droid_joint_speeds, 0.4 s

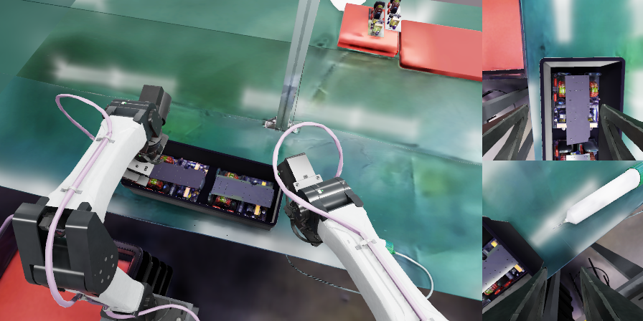R joints 33 89 73 -68 14 73, 268 -110 160, 20 -16 -97, -65 -76 -1, 38. L joints 6 98 82 -70 -21 -81, 319 321 169, 4 36 -93, 100 -6 2, 84. Camera 53 4 814, 45 11 -89, 23 -97 0

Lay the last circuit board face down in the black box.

done
